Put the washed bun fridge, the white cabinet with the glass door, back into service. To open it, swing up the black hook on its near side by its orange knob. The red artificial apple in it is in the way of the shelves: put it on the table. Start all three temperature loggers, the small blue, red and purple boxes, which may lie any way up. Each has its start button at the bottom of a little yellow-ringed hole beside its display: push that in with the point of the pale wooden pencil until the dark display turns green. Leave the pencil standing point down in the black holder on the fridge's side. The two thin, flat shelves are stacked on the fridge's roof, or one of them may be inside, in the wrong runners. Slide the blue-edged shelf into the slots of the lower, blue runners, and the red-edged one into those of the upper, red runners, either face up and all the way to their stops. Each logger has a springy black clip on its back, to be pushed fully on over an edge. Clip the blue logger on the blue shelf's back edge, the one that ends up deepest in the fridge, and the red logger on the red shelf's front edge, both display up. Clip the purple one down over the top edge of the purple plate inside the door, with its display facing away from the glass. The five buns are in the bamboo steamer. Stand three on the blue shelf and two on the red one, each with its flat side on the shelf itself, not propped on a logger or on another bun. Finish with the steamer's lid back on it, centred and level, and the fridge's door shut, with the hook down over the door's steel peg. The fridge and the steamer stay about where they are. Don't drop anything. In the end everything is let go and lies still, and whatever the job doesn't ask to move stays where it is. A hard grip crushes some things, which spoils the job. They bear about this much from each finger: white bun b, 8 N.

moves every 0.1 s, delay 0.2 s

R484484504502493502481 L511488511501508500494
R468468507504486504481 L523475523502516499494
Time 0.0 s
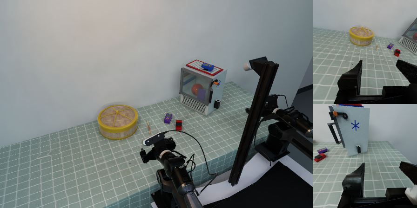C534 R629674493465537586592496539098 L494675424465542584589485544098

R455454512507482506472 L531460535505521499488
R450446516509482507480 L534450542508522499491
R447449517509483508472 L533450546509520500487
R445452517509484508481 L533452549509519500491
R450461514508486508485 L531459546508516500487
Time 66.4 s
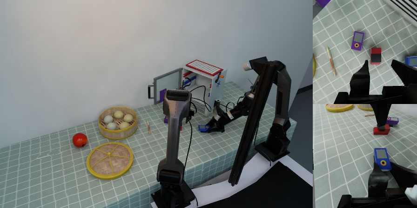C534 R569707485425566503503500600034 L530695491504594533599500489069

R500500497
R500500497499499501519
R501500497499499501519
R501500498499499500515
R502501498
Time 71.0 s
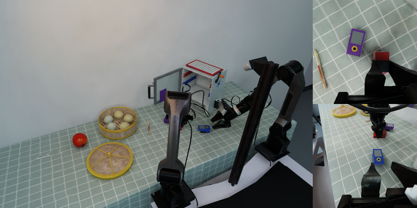C534 R575696484424565501502500600057 L529706495503594534600500491034

R481456483515486516513 L485462506512492500490
R483456481514486516518 L483467510517490499490
R484456480514487516513 L483472510520490498490
R489469484510490512506 L489481507515493498490
R490468483511490512511 L496479506516495494490
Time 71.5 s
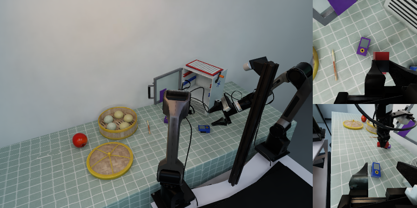C534 R568680479413549500488479597087 L524694497499588547600501501034

R490463481512489513510 L501475504518496491490
R491456476514487516505 L506469502521497487490
R491453474515487517500 L510466500522499485490
R494467481510490512500 L513464496522500484490
R496482489505494507500 L513464493521501483490
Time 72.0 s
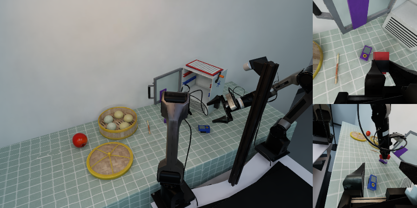C534 R565666472406533493479459589097 L524686498505574567599488506034

R497492495502497503500 L515464489520502481490
R498496496 L517464486519502480490
R498496497 L523466480515506479490
R498497497 L528469475513508479490
R499497498 L531474470509511478490
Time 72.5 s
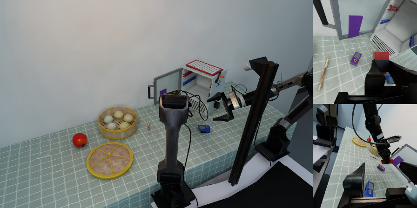C534 R565662470405529491478454586097 L530674494522552583593464498034

R499498498 L532478467506513479490
L524483475504510484490
L524486473501510486490
L522488472500509486490
L522489472499509486490
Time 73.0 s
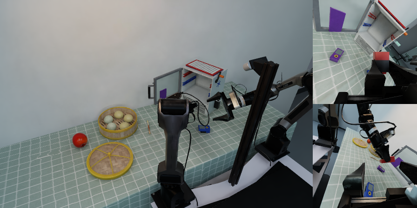C534 R564662469405528490477453586097 L540667484544537582580443483034

L515492480500507490490
L512493483500506492490
L511494483500505493490
L511494483499505493490
L510494485499505494490
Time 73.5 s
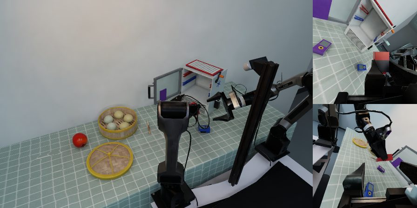C534 R564661469405528490477453585097 L546665476556532576570432478034

L509495487500504495490
L508495487500504496490
L507495488500504496490
L507495488500504496490
L507496489500503496490
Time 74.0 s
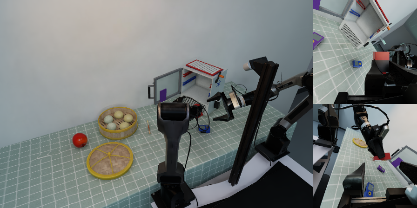C534 R564661469405528490477453585097 L549664472561530573565428476034

L505496491500502497490
L503496494
L502496495
L502497496
L502497496
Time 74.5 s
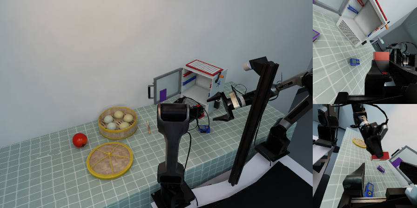C534 R564661469405528490477453585097 L550664471563530572562426476034

L502497496
L502497497
L501498498
hold
hold
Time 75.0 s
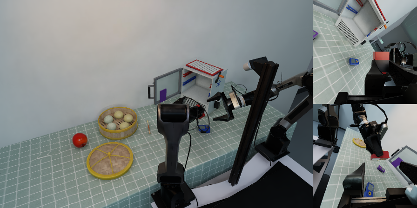C534 R564661469405528490477453585097 L550663470564528571562425475034

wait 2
R489502501
R480504501
R481505502
R483507504
R484508504
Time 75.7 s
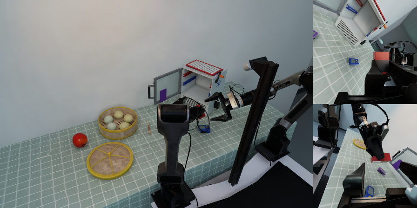C534 R560661469404527488476453585097 L550663470564528571561425475034

R485508503
R489507503
R491506503
R492506503
R492506502
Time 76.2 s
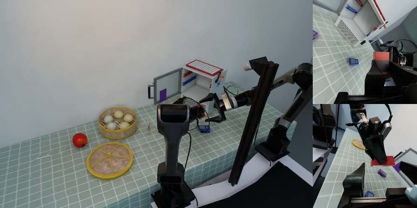C534 R554663469404527489477452585097 L550663470564528571561425475034

R492507502
R493506502
R495506502
R496506502
R498505503
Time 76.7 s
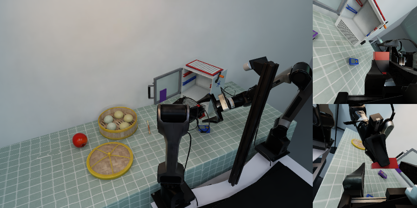C534 R551663468404527489477453585097 L550663470564528571561425475034

R499505503
R500504503
R500505502
R500505502499501499460
R500504502499501499460
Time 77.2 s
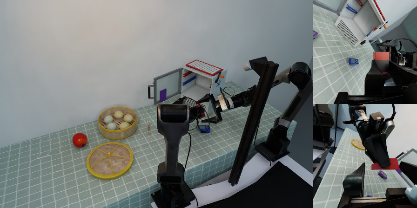C534 R551664468404527489477453585097 L550663470564528571561425475034

R500502501500501500460
R501501500500500500460
R501501499500500500460
R501501499500500500460
R501501499500500500460
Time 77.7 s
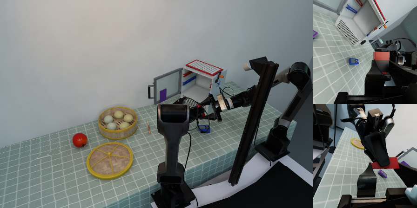C534 R550664469404528490478453586062 L551663469564528571561425474034

hold
hold
hold
hold
L500500501500500500521
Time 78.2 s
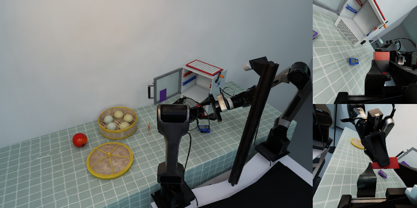C534 R550664469404527490478453585062 L551663469564528571562426474034

L500500501500500499521
L500499500500500499518
hold
hold
hold
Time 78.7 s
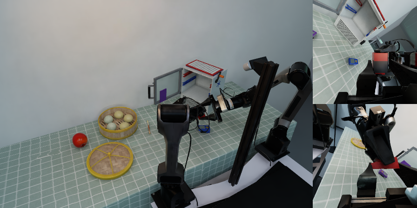C534 R551665469404528490478453585062 L551663469565528571561425474054

hold
L491498491
L482494481
L477493471
L477494466
R492493513497507501490 L487498475498502501500
R485488526494513502490 L496502485498502502500
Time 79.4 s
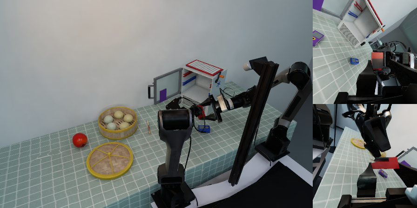C534 R551665469404528490478453585062 L543659463563526573560425474054

R486488526493513502490 L501504493
R486488530491516502490 L501505496
R485488532488518502490 L501505497
R485488536486521503490 L501505497
R486489537484522503490 L500504498
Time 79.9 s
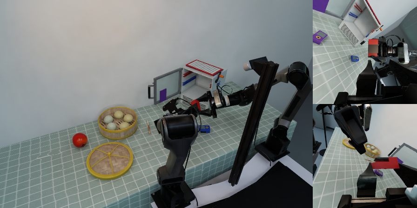C534 R545661478403526505494460592062 L542658461564527572561425474054

R489492533483521502490 L499503499
R490494531482520502490 L499502499
R491498527481518502490
R492500525480517502490
R493503521480516501490
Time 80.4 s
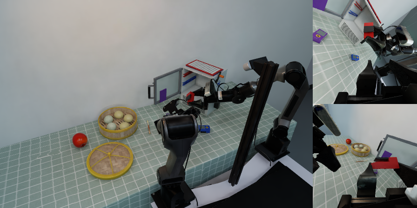C534 R540658492408527527523482596062 L542659460564528571561425474054

R494504518479516501490
R493506513478514501490
R493508511478513501490
R492509506477512502490
R492510503477511502490
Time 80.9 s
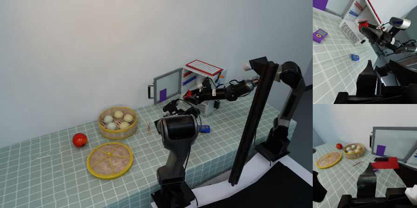C534 R538661499415536538543508590062 L542659460564528571561425474054

R491510500476510502490
R491511498476509502490
R490511496475509503490
R490512494475509503490
R490512494475509502490
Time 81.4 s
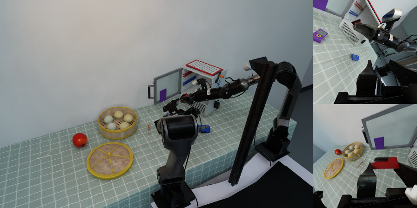C534 R534666499420547537556537575062 L542659460564528571561425474054

R491512493476509501490
R492513493476510501490
R492514493476510501490
R493515493476511500490
R494515494477511499490
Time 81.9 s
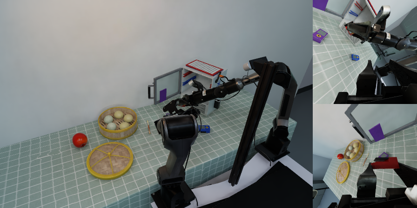C534 R531672496424557530564559549062 L542659460564528571561425474054

R495516494477512499490
R496516495478513498490
R497517497478513497490
R498517497479513497490
R499517496480512496490
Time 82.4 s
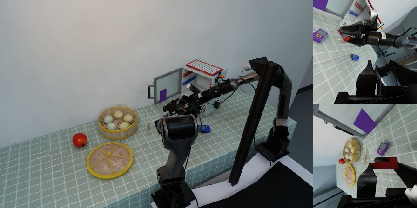C534 R529680494430568523571569515062 L542659460564528571561425474054

R499518495479513497490
R499517493478513497490
R498518492478513497490
R498516491477513497490
R497516490477513497490
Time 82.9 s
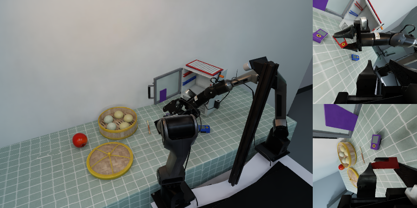C534 R528688491437577514575564483062 L542659460564528571561425474054

R496514488476512498490
R495513486476512498490
R494512485475511499490
R493510485475510499490
R492509485476510499490
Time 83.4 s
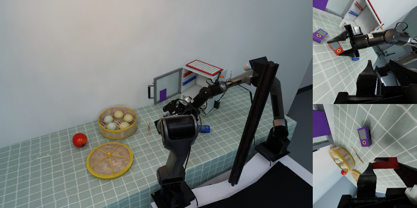C534 R526694485441581499571551451062 L542659460564528571561425474054

R491507484476509500490
R490505484475509500490
R489503484474509501490
R488501486474509501490
R488499486474509502490
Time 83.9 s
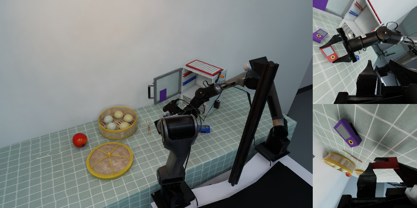C534 R522699480440578482562531428062 L542659460564528571561425474054

R486498487474509503490
R486497489474509503490
R487501491480507503490
R489504492486504502490
R492505493490502502490
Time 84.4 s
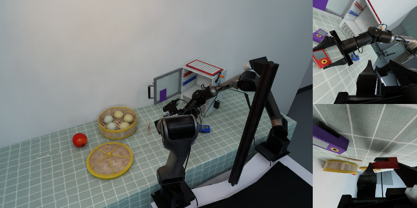C534 R517700475435569467551506414062 L542659460564528571561425474054

R494504493493501502490
R495502494495499502490
R496502495497499501490
R497503495
R497503495
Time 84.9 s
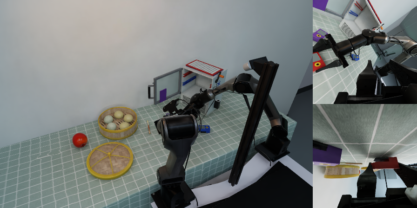C534 R515705475433566465547500412062 L542659460564528571561425474054

R497502496
R498501496
R499501496
R500501496
R500501496
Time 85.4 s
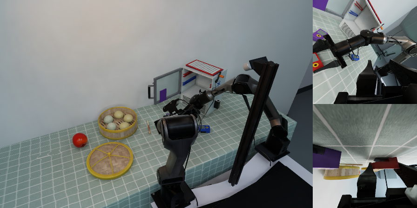C534 R514705475433565464547500412062 L542659460564528571561425474054

R500501496
R500501496498499500519
R501501496498499500519
R501500496499499500516
R500498497
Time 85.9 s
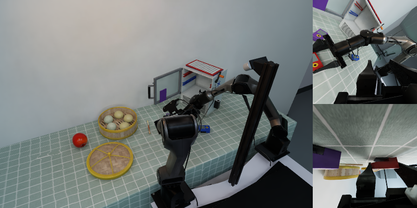C534 R514706474433565464547499412078 L542659460564528571561425474054

R500498498
R500498499
R500498500
hold
hold
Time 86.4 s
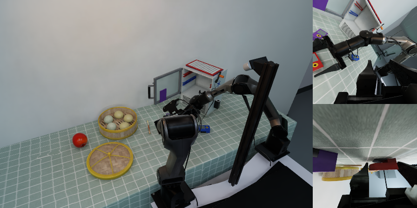C534 R514706473433565463548499412079 L542659460564528571561425474054

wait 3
R508487505 L493501502503496504494
R516475510 L486503505505492508494
R517475510 L485503505506492509500
R522477507505496500494 L478503508506489511500
R526481500509491500494 L474503509506487513500
R527484493513485501500 L468504510506485516500
R526486490516482502500 L466506511505484517500
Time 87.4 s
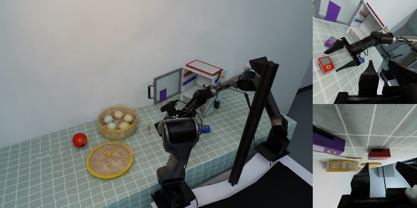C534 R519696475433564463551503414074 L535660461551531580573436478049

R525489490518482503493 L464507511502485518500
R524490491518482503493 L463508510500485519500
R523490493518482504500 L462509510498485519500
R522490493518481504500 L462508512497486519500
R521490493518481504492 L463508514494488518494
